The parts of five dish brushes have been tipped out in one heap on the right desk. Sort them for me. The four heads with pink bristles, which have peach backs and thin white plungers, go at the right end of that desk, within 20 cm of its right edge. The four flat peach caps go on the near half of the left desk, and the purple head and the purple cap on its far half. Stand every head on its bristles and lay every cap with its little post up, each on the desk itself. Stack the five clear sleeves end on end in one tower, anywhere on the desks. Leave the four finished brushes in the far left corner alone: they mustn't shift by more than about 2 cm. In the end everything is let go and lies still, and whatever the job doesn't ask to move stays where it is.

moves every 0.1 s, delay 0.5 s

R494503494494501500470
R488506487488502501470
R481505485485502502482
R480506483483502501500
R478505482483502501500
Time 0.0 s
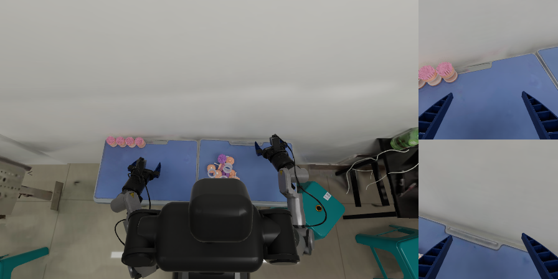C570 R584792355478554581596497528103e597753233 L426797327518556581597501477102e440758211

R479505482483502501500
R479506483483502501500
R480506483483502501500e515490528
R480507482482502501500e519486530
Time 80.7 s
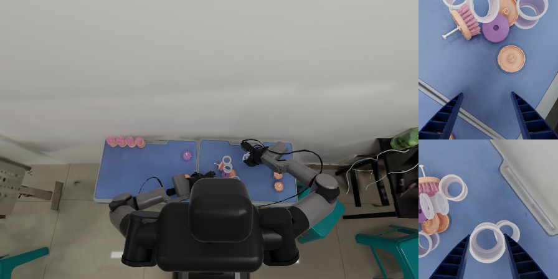C570 R564821339471593524564499577048e615721275 L505831304541588525553500415071e418752261

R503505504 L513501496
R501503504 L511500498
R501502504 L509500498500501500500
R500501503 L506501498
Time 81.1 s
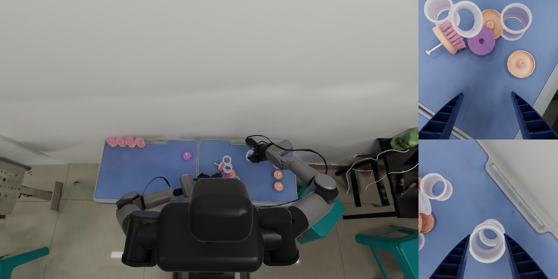C570 R569822344471592525565500576048e614723275 L512831302541588524550500414071e424755262

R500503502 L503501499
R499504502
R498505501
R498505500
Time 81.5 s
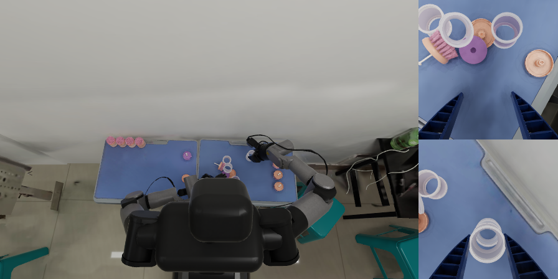C570 R571824345471592525565500576048e613724276 L517831302541588523549500413071e428757263

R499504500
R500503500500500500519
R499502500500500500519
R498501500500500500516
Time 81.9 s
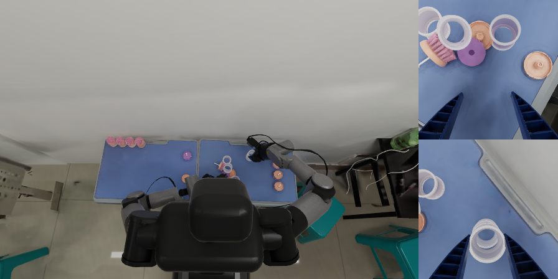C570 R571826345471592525565500576048e613725276 L518831301541588523549500413071e429757263

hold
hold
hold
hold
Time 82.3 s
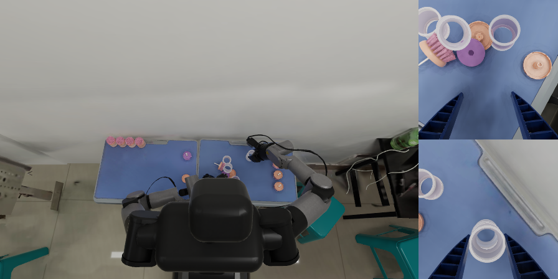C570 R571827345471592525565500576057e612726276 L518831301541588523549500413071e429757263

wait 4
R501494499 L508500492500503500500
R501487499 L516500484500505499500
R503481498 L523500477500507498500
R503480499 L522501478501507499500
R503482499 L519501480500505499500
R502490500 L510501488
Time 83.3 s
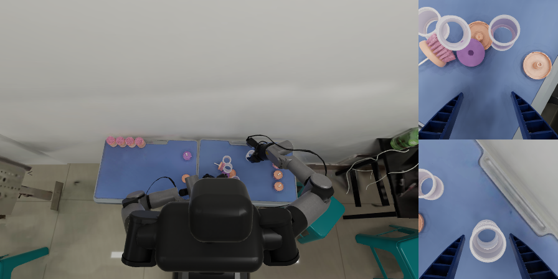C570 R571827345471592525565500576066e612725276 L519831301541588523548500412071e430757263

R501496500 L507501491500502500500
L509501490500503500500
L510501489500503499500
L507501492500502499500
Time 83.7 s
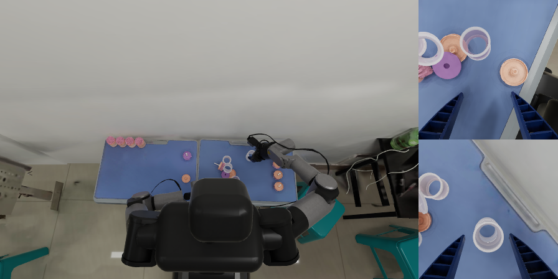C570 R571820345471592525565500576066e615722275 L528831293545587520540501408071e434759263

L505501493499502500500
L505500494
L504500495500501500500
L504500496
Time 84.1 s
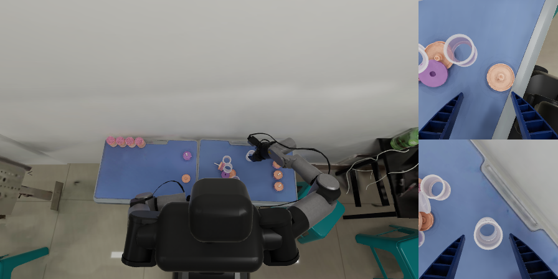C570 R571818345471592525565500576066e616720275 L532831289546587519536501407071e437760262

L504501496500501500500e501498507
L504500495e501497508
L502500497
hold
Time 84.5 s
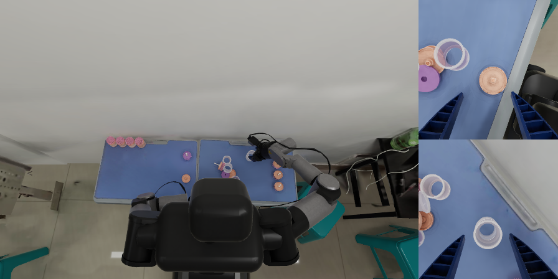C570 R571818345471592525565500576066e616720275 L534832287547587517534500406071e438760262

hold
hold
hold
L506509502
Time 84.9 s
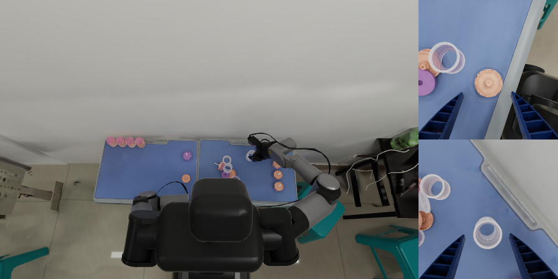C570 R571818345471592525565500576066e616720275 L536832285547587517533501405071e440760264

L511519503500501499500
L511519503
L507515503
L506510502
L504508501
L503504501500500500460e504498506
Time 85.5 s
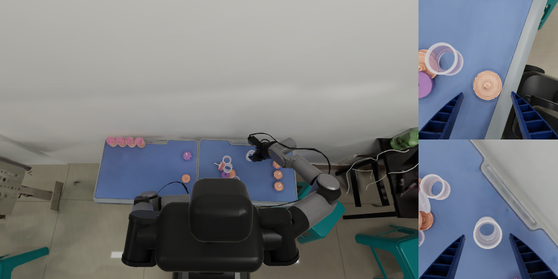C570 R571818345471592525565500576066e616720275 L538834286547586517533500405071e441760264

L501501501500500500460e502498506
L500500501500500500460
L499501500500500500460
L499501500500500500460
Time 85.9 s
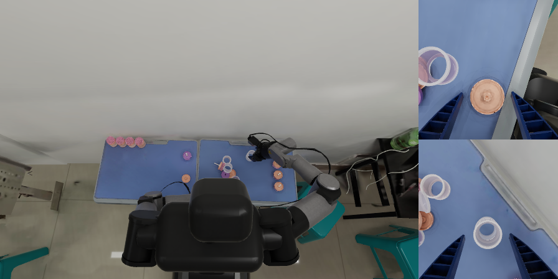C570 R571818345471592525565500576066e616720275 L540840287548586516532500405071e445761264

L499501500500500500460
L499494500
L498488500
L499475501
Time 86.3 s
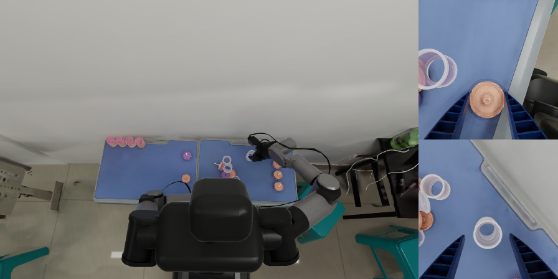C570 R571818345471592525565500576066e616720275 L541840287548586516532500405051e446760265

L499465502
L501476503
L500493503
L498500502
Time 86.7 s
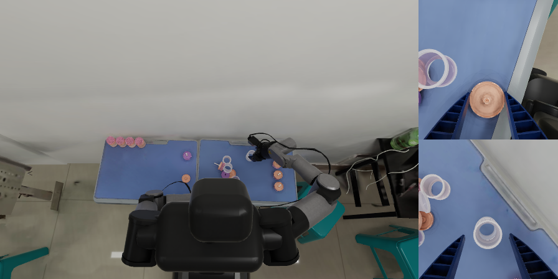C570 R571818345471592525565500576066e616720275 L541839286548586516532500405051e446760265

L499500502
L499500502
hold
hold
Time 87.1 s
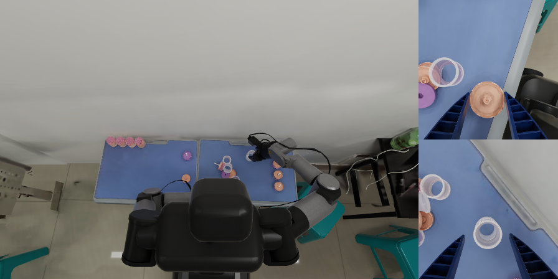C570 R571818345471592525565500576066e616720275 L541829286548586516532500405051e444759267

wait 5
R489497497500500500507 L485501502500499501490
R478493495500500500507 L470502504500498501490
R481494495 L475502502
R485497496499498497500 L477501502499498499490
R485500495497497493500 L472501503499498499490
R478499496496495492500 L463504505500497500490
R474499495496495492500 L465502503500497500490
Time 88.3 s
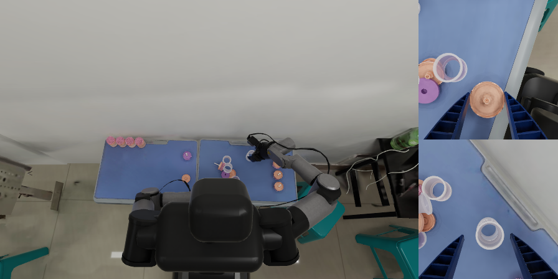C570 R569817344471592525566500575070e616720275 L537830288547586517533501405051e441759267

R470499494497495491500 L464502503
R467499493496494491500 L465502504500497500490
R478499496498496495500 L479501502e483496487
R479499497498497495500 L479501501e484495486
